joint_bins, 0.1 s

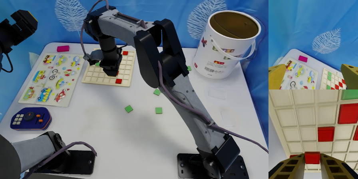R joints 43 147 134 -80 1 -38, 355 99 31, -2 -2 -100, 99 -15 -2, 23. L joints 34 65 44 2 28 -16, 350 373 254, 95 9 -29, 20 -89 41, 94. Camera -79 -21 555, 55 5 -84, 4 -100 -4

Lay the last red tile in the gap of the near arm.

128 129 127 128 128 128 45 128 128 128 128 128 128 255
